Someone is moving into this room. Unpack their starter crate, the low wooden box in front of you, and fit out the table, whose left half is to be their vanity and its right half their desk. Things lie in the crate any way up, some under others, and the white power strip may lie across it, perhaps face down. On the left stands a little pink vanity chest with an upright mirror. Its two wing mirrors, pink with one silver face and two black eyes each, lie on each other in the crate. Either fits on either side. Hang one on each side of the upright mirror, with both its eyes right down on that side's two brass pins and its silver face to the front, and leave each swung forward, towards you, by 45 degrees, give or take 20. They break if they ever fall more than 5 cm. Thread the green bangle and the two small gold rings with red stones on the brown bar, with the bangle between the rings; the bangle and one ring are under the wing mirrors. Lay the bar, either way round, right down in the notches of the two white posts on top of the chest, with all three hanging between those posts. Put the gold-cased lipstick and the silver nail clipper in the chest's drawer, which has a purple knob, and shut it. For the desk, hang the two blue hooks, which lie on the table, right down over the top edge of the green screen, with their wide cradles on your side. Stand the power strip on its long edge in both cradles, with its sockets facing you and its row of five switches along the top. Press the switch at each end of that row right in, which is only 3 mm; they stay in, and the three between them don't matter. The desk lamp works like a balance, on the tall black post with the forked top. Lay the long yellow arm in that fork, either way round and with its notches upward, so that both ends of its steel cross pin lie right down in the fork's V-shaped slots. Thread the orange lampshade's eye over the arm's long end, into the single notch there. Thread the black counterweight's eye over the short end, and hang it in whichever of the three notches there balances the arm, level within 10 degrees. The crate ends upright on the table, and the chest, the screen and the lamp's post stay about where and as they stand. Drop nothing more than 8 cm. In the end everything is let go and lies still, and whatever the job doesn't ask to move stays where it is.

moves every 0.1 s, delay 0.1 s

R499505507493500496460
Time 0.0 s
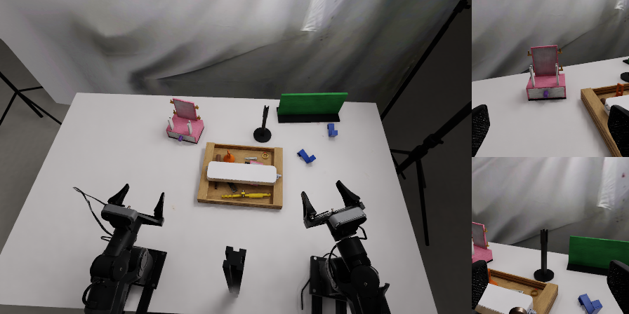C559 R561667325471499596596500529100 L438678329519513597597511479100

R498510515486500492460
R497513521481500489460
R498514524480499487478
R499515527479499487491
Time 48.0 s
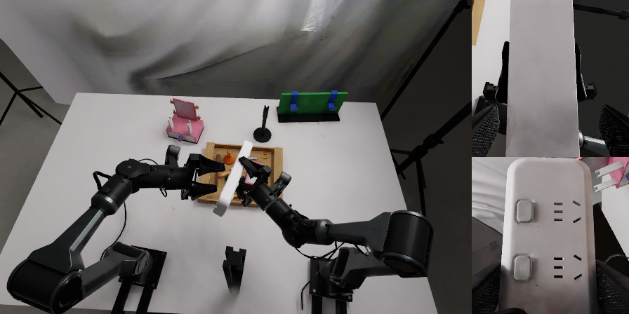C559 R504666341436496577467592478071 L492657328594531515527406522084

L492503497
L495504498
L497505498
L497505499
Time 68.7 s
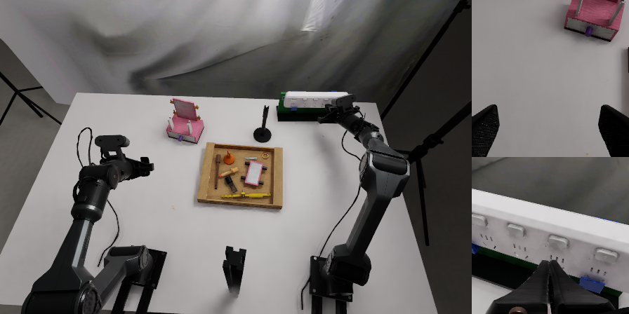C559 R594700428471542586595499532000 L425677350497578562600500504084

R503500500500494501500
R503500500500494501500
R502500500500495501500
R499500499500495501500
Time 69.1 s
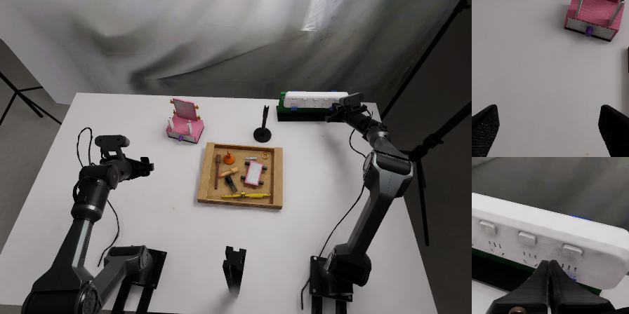C559 R601700429471542586595498532000 L425677350497578562600500504084

R496501499500495501500
R494501499500494501500
R494501498500494501500
R494501498500494501500
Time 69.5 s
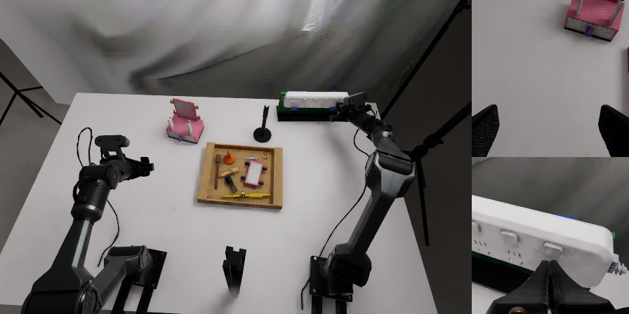C559 R604700429472542586595498532000 L425677350497578562600500504084

R494501498500495501500
R491501498500495501500
R488501497500495501500
R486501497500495501500
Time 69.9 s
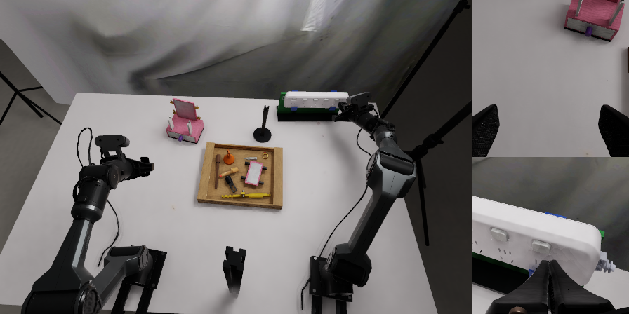C559 R607700430472542586595498532000 L425677350497578562600500504084

R486501497500495501500
R486501497500495501500
R486501497499495501500
R487501497499495501500
R490502498499496501500
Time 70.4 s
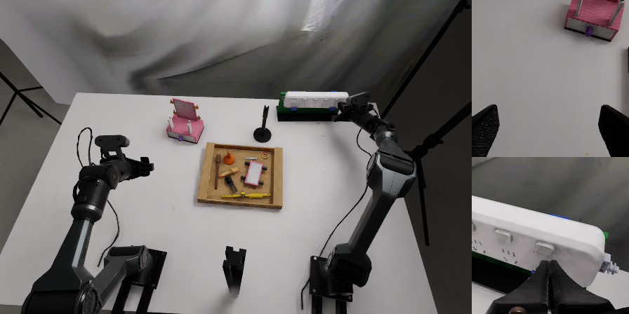C559 R606700429470541586594499534000 L425677350497578562600500504084

R493501499
R496500500
hold
hold
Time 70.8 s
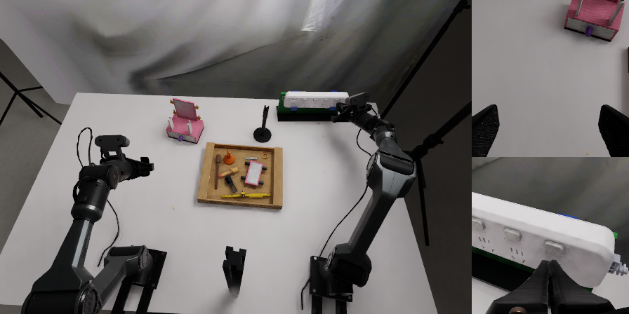C559 R604700429467542585593499536000 L425677350497578562600500504084

hold
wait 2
R499499505500501500500
R497499508
R496500509500502500500
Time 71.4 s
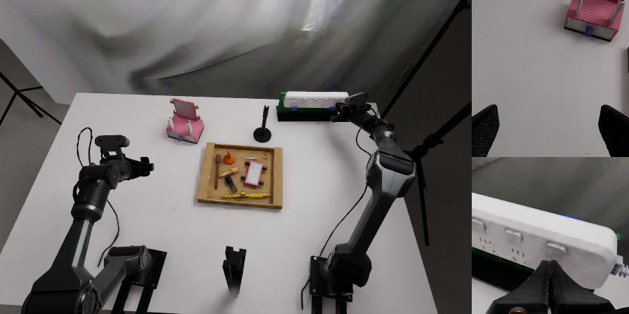C559 R603700429467541585593500537000 L425677350497578562600500504084

R498501508
R502501505500503499500
R504501503
R504500502
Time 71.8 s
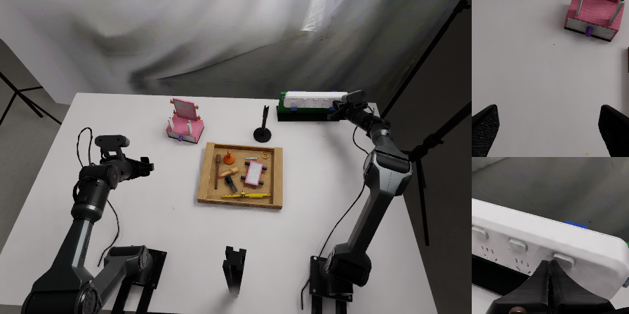C559 R601700432467541585593500537000 L425677350497578562600500504084

R504500502
R505500501
R505500501
R504500504
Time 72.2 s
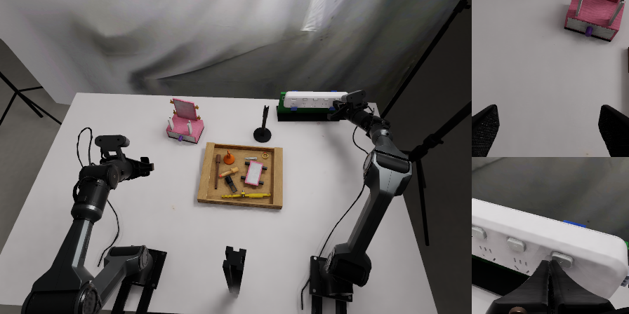C559 R602700432468542585593500536000 L425677350497578562600500504084

R502500506
R501499507
R500499507
R500500505
